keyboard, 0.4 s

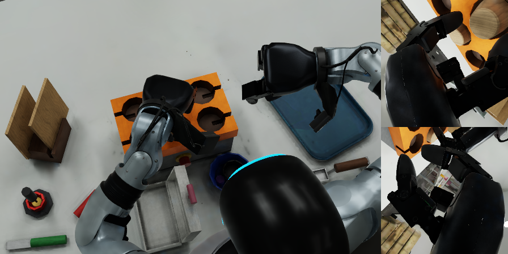R 128 754 421, -32 91 25, -92 -24 -30, 18, tips 13 74 130, 13 95 130, -36 41 63. L -23 808 393, 0 100 0, -48 1 -88, 52, tips 0 -56 132, 0 -115 133, -41 -45 60. Camera 950, 0 90 43, 100 0 0

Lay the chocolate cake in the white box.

R> z6 L> f7 x11 thumb 1 -3 0 index 0 1 0
